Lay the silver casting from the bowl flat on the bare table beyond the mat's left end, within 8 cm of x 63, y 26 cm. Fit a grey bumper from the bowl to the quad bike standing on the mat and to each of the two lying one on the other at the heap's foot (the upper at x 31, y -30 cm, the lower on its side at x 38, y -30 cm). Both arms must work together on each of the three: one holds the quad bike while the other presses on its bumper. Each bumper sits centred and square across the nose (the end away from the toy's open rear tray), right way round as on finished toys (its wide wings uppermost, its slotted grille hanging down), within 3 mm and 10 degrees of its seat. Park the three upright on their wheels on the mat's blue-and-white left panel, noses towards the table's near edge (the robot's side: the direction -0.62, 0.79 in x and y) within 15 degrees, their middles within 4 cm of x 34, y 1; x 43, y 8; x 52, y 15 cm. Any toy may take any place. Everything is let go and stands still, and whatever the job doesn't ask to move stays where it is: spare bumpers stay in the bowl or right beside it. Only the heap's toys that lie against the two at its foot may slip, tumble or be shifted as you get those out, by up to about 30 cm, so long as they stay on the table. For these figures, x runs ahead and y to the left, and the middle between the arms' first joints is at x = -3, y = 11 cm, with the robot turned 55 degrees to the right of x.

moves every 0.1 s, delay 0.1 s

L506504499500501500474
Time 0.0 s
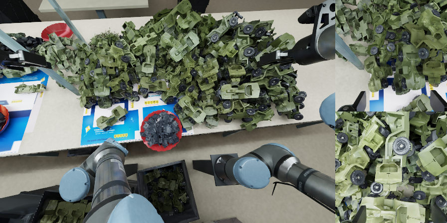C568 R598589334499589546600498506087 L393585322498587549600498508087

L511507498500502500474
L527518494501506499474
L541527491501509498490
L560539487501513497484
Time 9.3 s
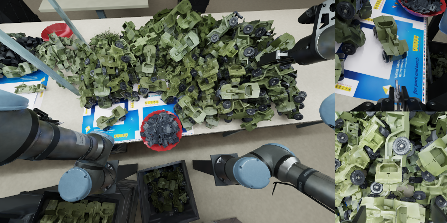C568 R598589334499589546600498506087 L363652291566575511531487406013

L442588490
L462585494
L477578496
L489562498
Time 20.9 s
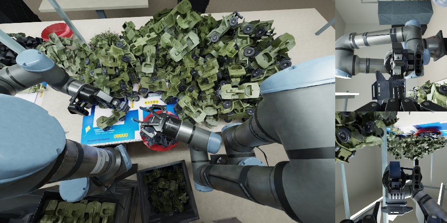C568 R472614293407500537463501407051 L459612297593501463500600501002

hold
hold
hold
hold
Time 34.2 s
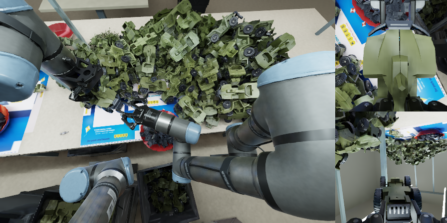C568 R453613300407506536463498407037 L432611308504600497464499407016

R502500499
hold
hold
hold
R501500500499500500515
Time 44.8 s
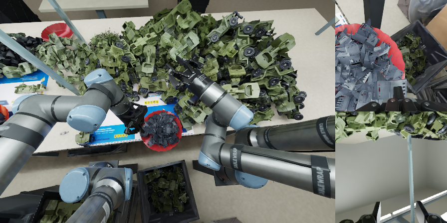C568 R506589337432500573427500432052 L472647281535588467454485412002

R491506489500497500500 L484448523537527446498
R479515473500492500500 L483453525539528443498
R467523459500488500500 L482454526541529440498
R453533441500483500500 L480453527544530437498
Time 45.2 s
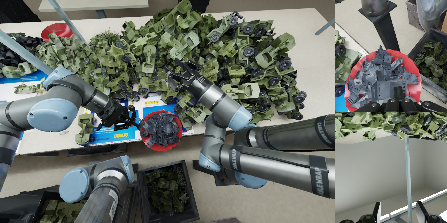C568 R504590334429500571429500429052 L469635285561576477440526424002

R443541427500479500500 L478450529546530433498
R436547417500477500500 L476447531548531429498
R432550411500475500500 L474444532551532425498
R435548414500476500500 L473444532550531426498
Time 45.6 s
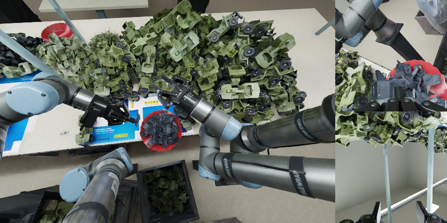C568 R491599318419500559441500419052 L466628289581554478444563447002

R439545419500478499500 L473445531548530427498
R452536434500482499500 L475451529543525435498
R463528449500486500500 L477458526537520443498
R476518467500491500500 L481468521528515455498
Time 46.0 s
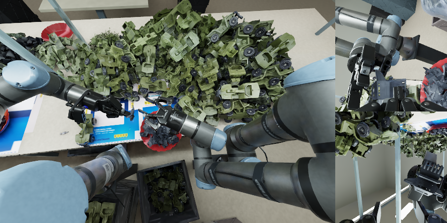C568 R476610299410500543457500410052 L463619293592524470469592478002

R486510480500494500500 L485477516520509468498
R492505489500497500500 L491486510512505481498
R496502494 L495493506506502490498
R498501497 L497496503503501495498
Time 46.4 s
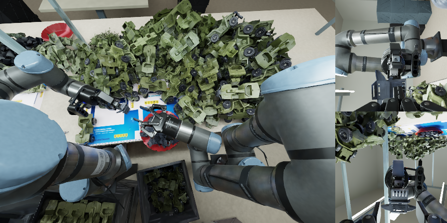C568 R472614293407500537463500407052 L459613297593502464497600498002

R499500498 L499498502
hold
hold
hold
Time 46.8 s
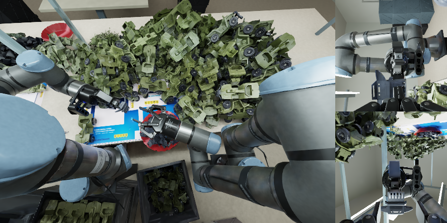C568 R471614292407500537463500407052 L459612297593500463500600500002

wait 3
R495500503
R490499505499500499500
R480499509498500498500
R471500513498500496500
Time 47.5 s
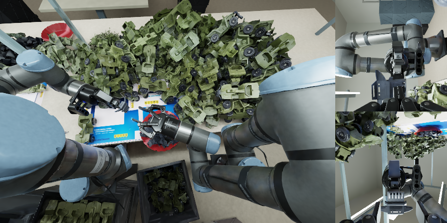C568 R470613293407500537463500407052 L459612298593500463500600500002

R471499513498500497500
R473499512498500497500
R478500510
R481501508
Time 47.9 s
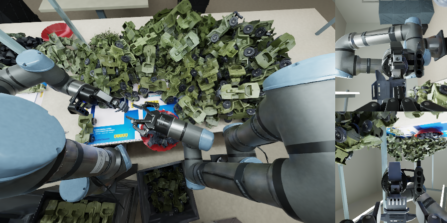C568 R464613295407503537463499407052 L459612298593500463500600500002

R487502506
R492502504
R495502503
R498501502
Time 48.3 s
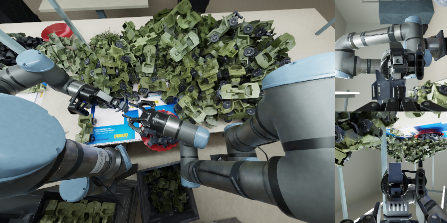C568 R460613297407504537463499407052 L459612297593500463500600500002

R499501501500500500460
R499501501500500500460
R500501500500500500460
hold
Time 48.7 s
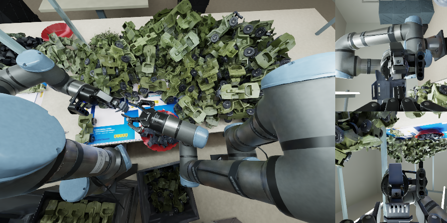C568 R460613297407504537463499407046 L459612297593500463500600500002

R500500500500500500460
R500500499500500500463
R500500499500500500463
R500500499500500500463 L499500500500500500523
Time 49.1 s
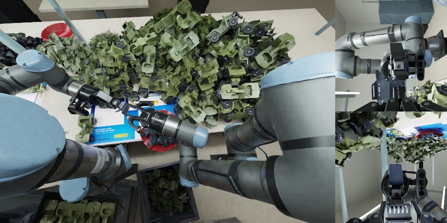C568 R460613297407504537463499407037 L459612297593500463500600500002

L499500500500500500523
L499500500500500500523
L499500500500500500523
L494500502500500500515
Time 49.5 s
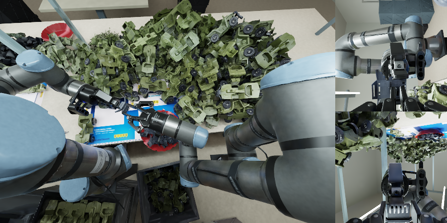C568 R460614297407504537463499407037 L458612297593500463500600500017

L488500505
L474500511501501501500
L462500518502502502500
L465498529511511512521
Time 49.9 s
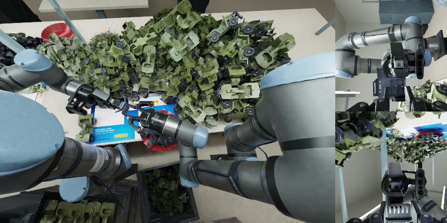C568 R460614297407504537463499407037 L456612299593500463500600500025

L471496539519519522521
L482495546527527531521
L491493551533532537521
L499492554536535540512
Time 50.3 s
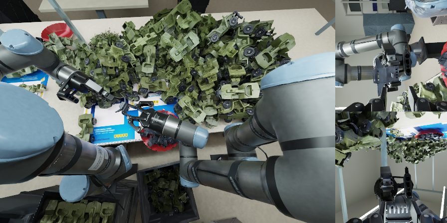C568 R460613297407504537463499407037 L448612306586519452486598514040

L504492557538537542500
L515496561539538543500
L524499564539538543500
L541507569540538543500
